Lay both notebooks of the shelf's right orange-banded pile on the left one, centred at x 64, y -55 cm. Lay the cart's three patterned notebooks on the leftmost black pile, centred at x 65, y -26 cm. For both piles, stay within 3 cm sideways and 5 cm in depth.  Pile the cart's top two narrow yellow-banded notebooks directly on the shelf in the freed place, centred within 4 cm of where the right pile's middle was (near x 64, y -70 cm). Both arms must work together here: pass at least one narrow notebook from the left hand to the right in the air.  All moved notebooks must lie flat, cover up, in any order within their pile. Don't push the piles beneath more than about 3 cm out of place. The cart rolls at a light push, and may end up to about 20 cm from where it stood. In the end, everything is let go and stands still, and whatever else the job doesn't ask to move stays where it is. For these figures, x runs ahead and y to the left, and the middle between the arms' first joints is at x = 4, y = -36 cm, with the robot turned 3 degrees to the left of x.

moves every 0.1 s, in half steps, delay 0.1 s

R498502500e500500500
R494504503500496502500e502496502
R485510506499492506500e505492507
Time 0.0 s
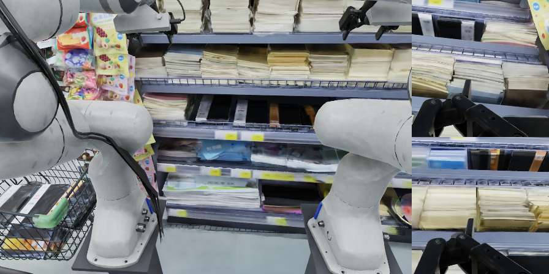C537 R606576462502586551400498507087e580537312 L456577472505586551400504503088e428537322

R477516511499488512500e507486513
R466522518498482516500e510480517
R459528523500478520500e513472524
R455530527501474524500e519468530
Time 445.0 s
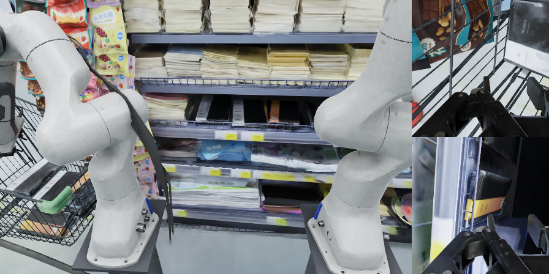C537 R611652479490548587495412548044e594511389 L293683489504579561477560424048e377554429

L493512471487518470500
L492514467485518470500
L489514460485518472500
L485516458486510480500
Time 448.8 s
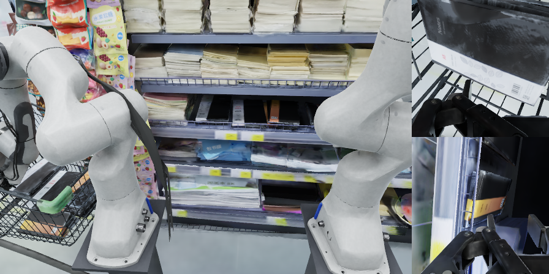C537 R611652479490548587495412548044e594511389 L288712468480585549478545413087e372568432

L491532489499498510500
L491528493499498510500
L491526495497498508500
L493524493497500508500
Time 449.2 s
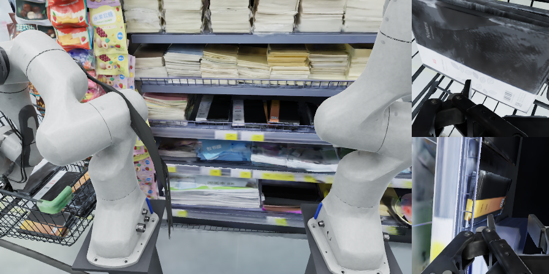C537 R611652479490548587495412548044e594511389 L289716466478585548479544413087e371571432

L493524495497500506500
L493524495499500506500
L493526495499500506500
L493520495499500506500
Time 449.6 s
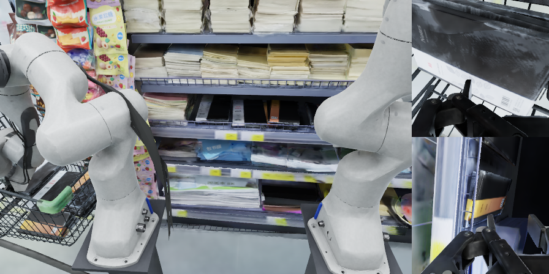C537 R611652479490548587495412548044e594511389 L289718466477585548478544413087e371573432

L493514495
L493508495
L493506495
L493504495
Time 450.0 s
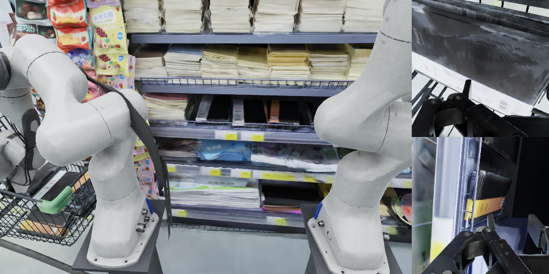C537 R611652479490548587495412548044e594511389 L289720466477585548478544413087e371574432

L495504495
L496504498
hold
hold
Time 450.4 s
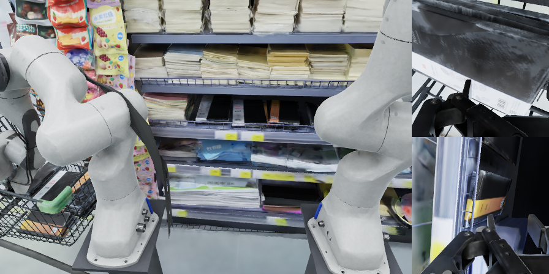C537 R611652479490548587495412548044e594511389 L288721466475584548477543413087e370575431

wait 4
L504500504
L505502511
L508502515
L508502517
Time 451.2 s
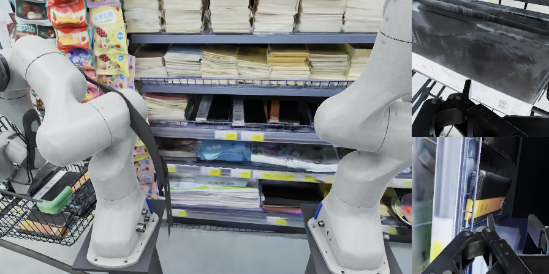C537 R611652479490548587495412548044e594511389 L288721466475584548477543413087e370575432

L510500515500500500493
L511500513500500500493
L511496511500500500492
L516494518
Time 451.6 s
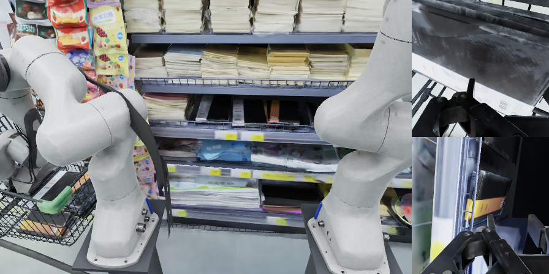C537 R611652479490548587495412548044e594511389 L288721467474584547478542412080e370575432

L522482515502502498495
L527470511
L534460506502498496500
L538450504504494496500
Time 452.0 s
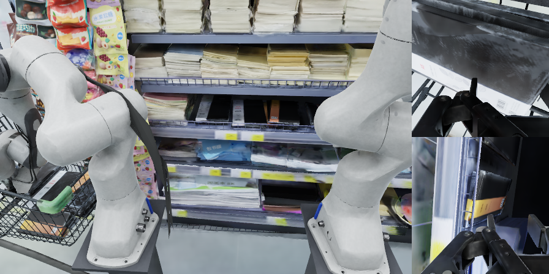C537 R611652479490548587495412548044e594511389 L288721466473584546478542412074e370574432

L540448501502492496500
L540450501502490498500
L538460502502494496500
L534468504502496496500
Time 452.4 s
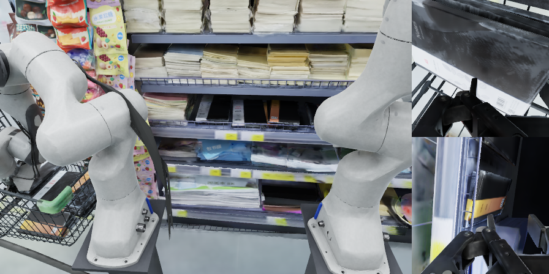C537 R611652479490548587495412548044e594511389 L289718465471584545483542411074e371571432

L532474506
L527478509
L527478509
L525478511
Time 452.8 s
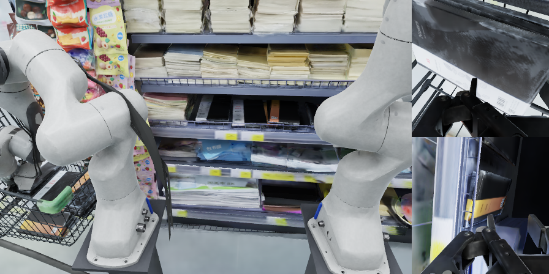C537 R611652479490548587495412548044e594511389 L290717464470584545484542411074e372570432

L525478511
L523478511
L521482513
L516488514
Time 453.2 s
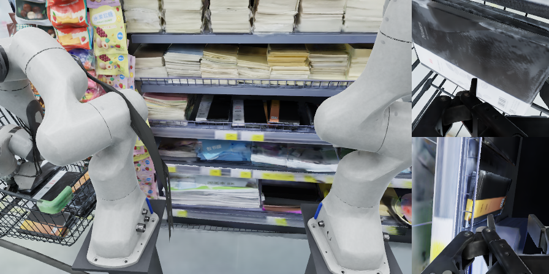C537 R611652479490548587495412548044e594511389 L291715464471585545485542410074e372568432

L512496516
L512500518
L510502517
L508502517
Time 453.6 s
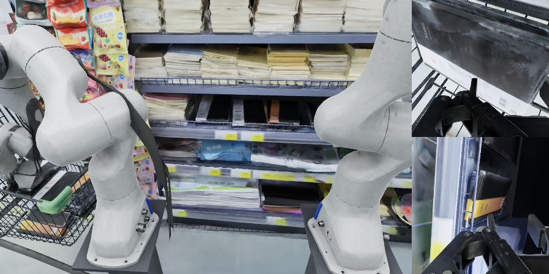C537 R611652479490548587495412548044e594511389 L292714463471585544485542410074e373566431

L508502519
L508502519
L508502519
L508502519
L508502519
L508502519
L504490521
L499478522506500499500
L497462524508500499495
L499448524510500497495
L501440526513500495493
L507436529515500494500
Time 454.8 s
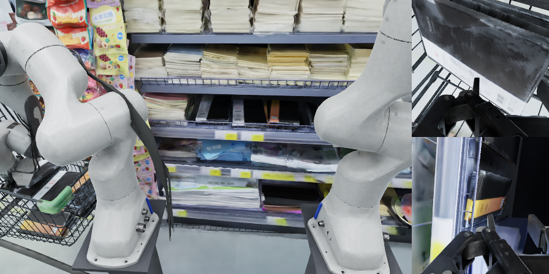C537 R611652479490548587495412548044e594511389 L291709464469584545485543411069e374563431

L509434529517500492494
L513436530517500492500
L513440530517500490492
L512444532518500488500
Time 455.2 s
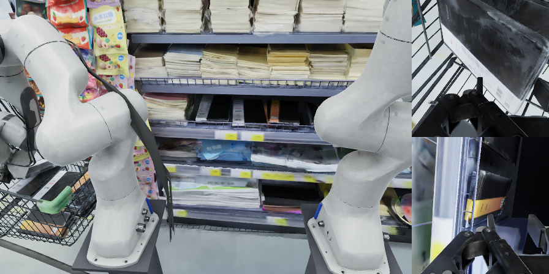C537 R611652479490548587495412548044e594511389 L290700466469582548485546412062e375557429

L512450534518502488494
L512454536516502486500
L508460533514504484495
L502464532510504483500
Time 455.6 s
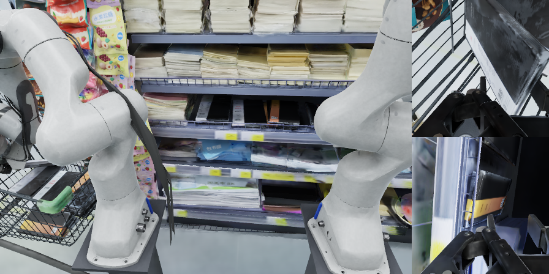C537 R611652479490548587495412548044e594511389 L291691472472579554486552416055e378550427

L498470532509508479495
L494474532505510476500
L491482529501512474500
L485490522499510474500
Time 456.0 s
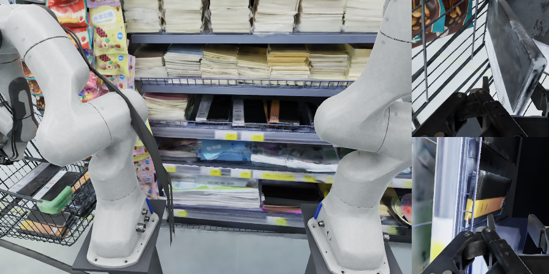C537 R611652479490548587495412548044e594511389 L294685478482579558485556419050e379548426

L480498514499510478500
L476506501498506484500
L476510497496508483500
L474514497494510479500
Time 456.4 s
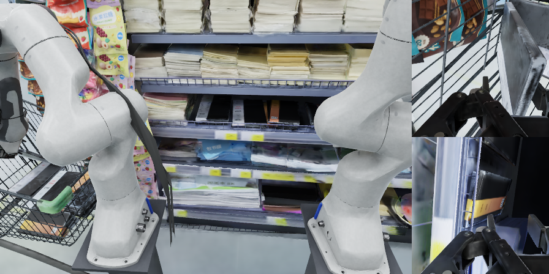C537 R611652479490548587495412548044e594511389 L295682483493580560485558420050e379547425

L474516499495512477500
L472520497493516475500
L472526495491518473500
L471528491489518473500
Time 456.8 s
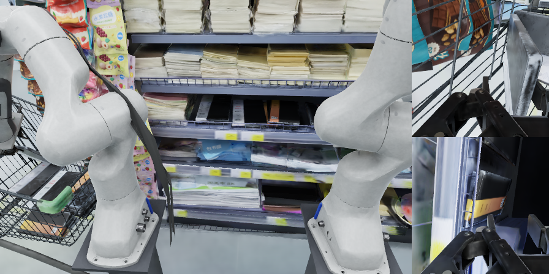C537 R611652479490548587495412548044e594511389 L297680485507580559484560421050e378549425

L469532486489516475500
L468532482490510481500
L468534482491504489500
L468532480493500493500
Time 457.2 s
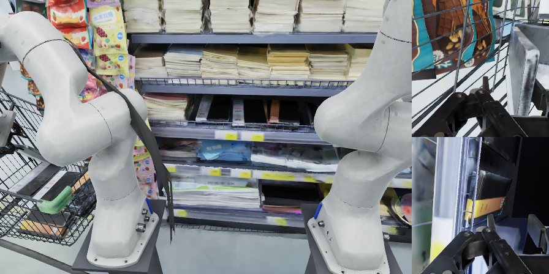C537 R611652479490548587495412548044e594511389 L297680486520580557484560422050e375553425

L472530481493500495500
L472526481493500495500
L472524479493498495500
L472520483494498497500
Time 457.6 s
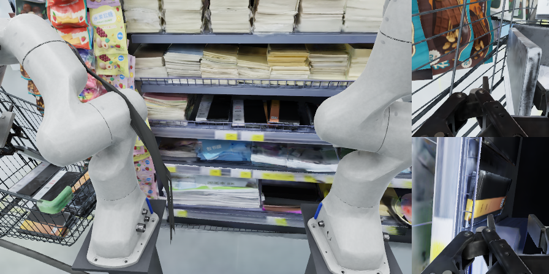C537 R611652479490548587495412548044e594511389 L296681486522580556484559421050e374555425

L477512491
L484502500
L491496507
L497492508
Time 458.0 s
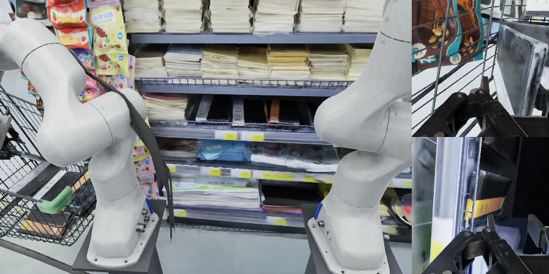C537 R611652479490548587495412548044e594511389 L294684483522581554486558420050e372559425

L500492504
L504496500
L504498498
L506498499
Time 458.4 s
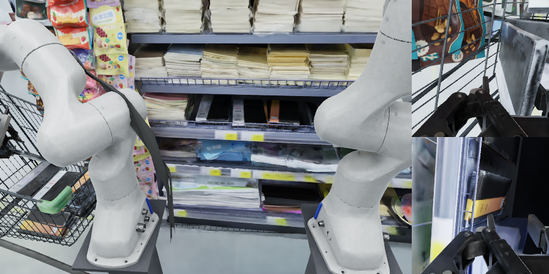C537 R611652479490548587495412548044e594511389 L293684484522581555485558420050e371559425

L506498499
L506498499
L506498499
L504498498
L504498498
L504498496
L504498496
L503502490500500500473
L500504486500500500473
L498506484500500500476
L496508483500500500463
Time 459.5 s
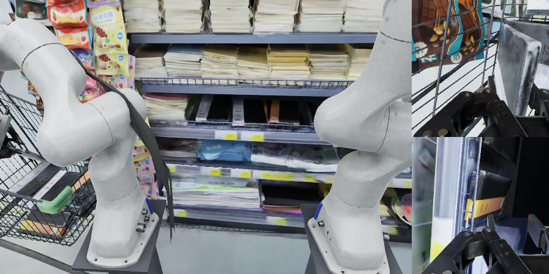C537 R611652479490548587495412548044e594511389 L293684483522581554486558420033e372559425

L496508483502502502472
L494510481502502502481
L493508487502502502486
L493506489502502502486
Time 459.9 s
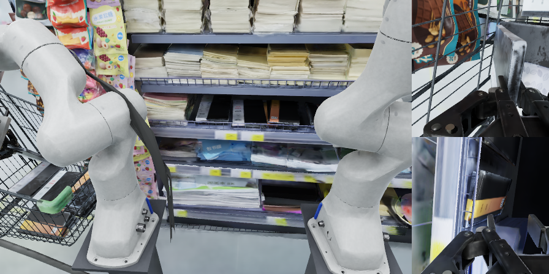C537 R611652479490548587495412548044e594511389 L293685482522581554486557419014e372559425

L493506489502502502486
L493506489
L493506489
L493506489
L493504493
L494504497
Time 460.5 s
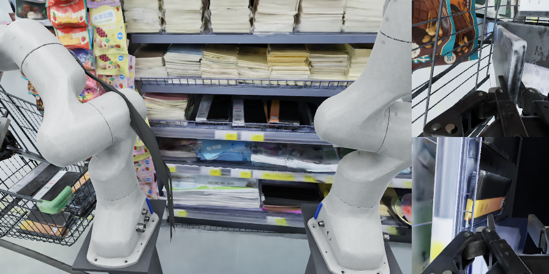C537 R611652479490548587495412548044e594511389 L293685480522581554486557419014e371559425

L496502504
L498502504
L497502506
L497502506
L497502506
L497502506
L497502506
L497502506
L497502506
L501478488
L505456472
L521428456498500502490
